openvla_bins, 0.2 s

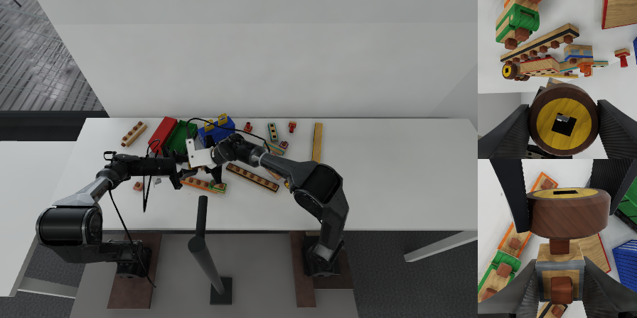R -111 19 879, -42 24 87, -22 -96 16, 31. L -165 23 860, 77 0 64, -39 -79 47, 51. Camera 889, 0 -54 -84

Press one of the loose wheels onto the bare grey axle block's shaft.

128 128 128 128 128 128 0 129 129 129 127 128 127 28
